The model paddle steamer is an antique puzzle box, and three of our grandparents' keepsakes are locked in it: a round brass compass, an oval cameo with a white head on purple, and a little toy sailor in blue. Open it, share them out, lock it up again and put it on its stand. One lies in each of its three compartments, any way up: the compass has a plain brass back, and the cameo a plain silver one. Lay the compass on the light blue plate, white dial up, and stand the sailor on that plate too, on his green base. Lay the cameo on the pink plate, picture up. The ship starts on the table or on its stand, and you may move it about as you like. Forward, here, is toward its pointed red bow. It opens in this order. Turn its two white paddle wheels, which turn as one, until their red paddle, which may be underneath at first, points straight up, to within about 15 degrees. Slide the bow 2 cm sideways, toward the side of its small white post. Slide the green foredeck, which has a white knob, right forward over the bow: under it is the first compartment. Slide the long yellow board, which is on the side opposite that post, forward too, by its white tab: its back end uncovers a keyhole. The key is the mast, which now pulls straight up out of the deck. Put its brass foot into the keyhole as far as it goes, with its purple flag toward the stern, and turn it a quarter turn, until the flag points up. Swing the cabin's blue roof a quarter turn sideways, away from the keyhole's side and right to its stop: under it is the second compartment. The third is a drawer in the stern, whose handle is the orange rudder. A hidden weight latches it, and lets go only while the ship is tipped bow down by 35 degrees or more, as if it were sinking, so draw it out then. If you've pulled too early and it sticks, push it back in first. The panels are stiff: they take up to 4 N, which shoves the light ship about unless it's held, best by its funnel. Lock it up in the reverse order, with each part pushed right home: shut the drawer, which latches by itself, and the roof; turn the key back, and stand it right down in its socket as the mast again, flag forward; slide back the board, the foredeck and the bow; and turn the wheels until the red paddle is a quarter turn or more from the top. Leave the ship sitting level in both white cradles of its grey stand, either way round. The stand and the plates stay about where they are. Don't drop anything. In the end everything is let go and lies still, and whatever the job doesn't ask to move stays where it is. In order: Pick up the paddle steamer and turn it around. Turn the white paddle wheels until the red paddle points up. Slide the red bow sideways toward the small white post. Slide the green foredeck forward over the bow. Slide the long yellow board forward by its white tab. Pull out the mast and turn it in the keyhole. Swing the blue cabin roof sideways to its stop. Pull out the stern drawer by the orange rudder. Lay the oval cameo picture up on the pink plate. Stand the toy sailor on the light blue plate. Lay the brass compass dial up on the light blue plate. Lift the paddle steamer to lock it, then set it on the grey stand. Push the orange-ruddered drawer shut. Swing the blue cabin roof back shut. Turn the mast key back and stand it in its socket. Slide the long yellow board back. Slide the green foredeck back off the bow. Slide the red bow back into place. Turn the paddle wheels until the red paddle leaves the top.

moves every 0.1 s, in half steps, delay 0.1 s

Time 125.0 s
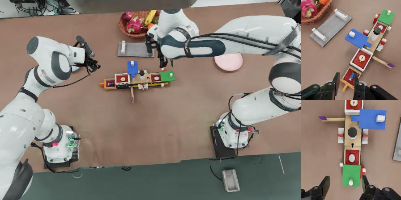C570 R518719387489599496485503599060e609611317 L429713379535588531566500425026e390631243

R596452510507498535500 L537502513499462508500
R588450505507498537500 L535500515499462508500
R580450500505496537500 L533500517499462508500
R575450496503496538500 L533502517499462508500
R573450494503494538500 L533502517497462508500
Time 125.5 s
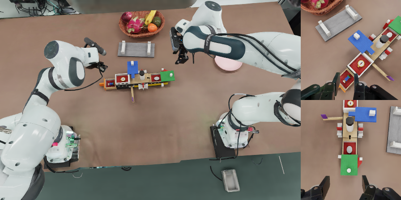C570 R538714391468595497487498599060e617610297 L437715379525590535582499443026e397636241

R569450491501494538500 L531502516497464510500
R569448487499494538500 L531502514495464510500
R565446487499492540500 L531504512495462512500
R559446487499492540500 L529504512493464511500
R547450488499492536500 L533506513493458513500
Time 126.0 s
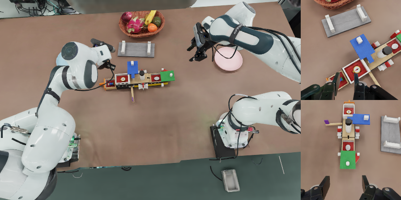C570 R556710393448585498488496599060e625612288 L445717380517592536593497464026e405641242

R535452487500492530500 L539508513491452513500
R513460489500492522500 L545508516491448513500
R495464490501492514500 L547510518491446513500
R483468491501492508500 L547510520491446513500
R479470492502494506500 L547510520491444511500e567542545
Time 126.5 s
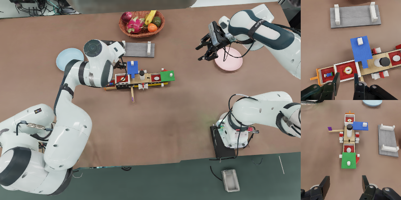C570 R563708392439579497488495599060e629613284 L456721381505595531600497496026e415647247

R479470492502494506500 L547508520491444511500e562538551
R479470492502494506500 L549508518491444509500
R480472494502494506500 L551506518491446509500
R484478499500496504500 L549506520491446507500
R490484503 L549508520491446507500
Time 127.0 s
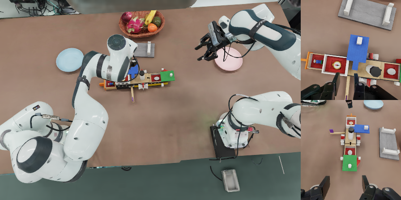C570 R561705390438578496486494599060e630614283 L468725382496597523595497532026e424652256

R496492506 L549508520493444508500
R500500506 L549508520493444508500
R500504504 L551508520493446508500
R500506504 L552508522494446506500
R500506502 L554508522496446504500
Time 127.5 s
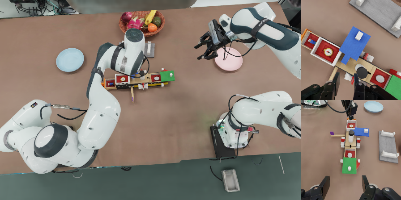C570 R561703391437577496486493599060e631614283 L478729383491599512577499563026e431656266

R500506502 L557508521496446502500
R500506504 L559510519496446500500
R500506504 L563510517496446498500
R500506504 L563512519496446496500
R500504504 L565512519496446496500
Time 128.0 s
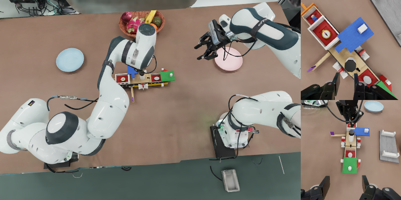C570 R561704391437577495486494599060e631614283 L489732384491600504549501587026e436659277

L565512519498446496500
L565512519498446496500
L565512519500448494500
L565512517500448494500
L563510517500448494500
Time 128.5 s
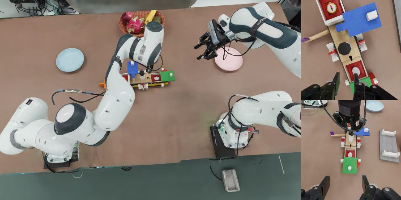C570 R560704391437577495486495599060e630613284 L502737386497600499516501599026e439663285

L557526517500452496500
L549542516502458496500
L533560515502474500500
L519568518504486500500
L511564519506494502500
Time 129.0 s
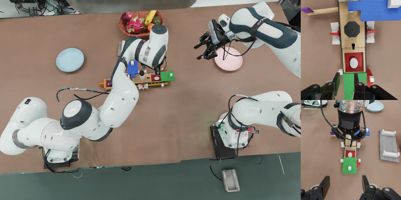C570 R560704391437577495486495599060e630613284 L509746386501600497491503600026e441668290

L507550519506498500500
L507536517506500500500
Re491502493 L507520515506500500500
Re491502493 L507512515
L507508515
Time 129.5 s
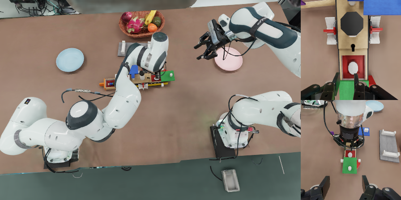C570 R560704391437578495486495599060e630613284 L510756386500600497490503599026e442673290

L507508515
R504498502 L507508515
R506498502 L505510514
R504496500 L505510514
R500496498 L505506514
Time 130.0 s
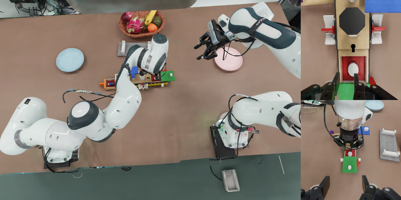C570 R561705391438578495486495599060e629613284 L510759386500600497489503599026e442675290

R498496496 L505500514
R496494496 L505494514
R496494496 L505492514
R496494496 L505490512
R498496496 L503492510
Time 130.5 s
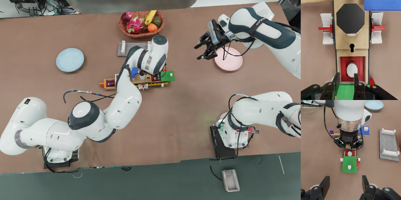C570 R561704391438578495486495599060e629613284 L510760387500600498489502599026e442676290

L501494508
L502498506
hold
hold
hold
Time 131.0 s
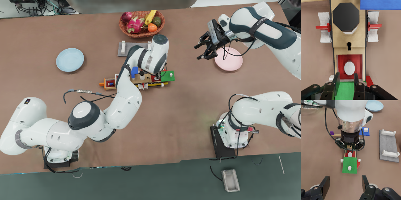C570 R560704391437578495486495599060e629614283 L511759388500600500490500599026e442676290

hold
L498498496
L498496496
L498496496
L498498496
L498498496
L500498496
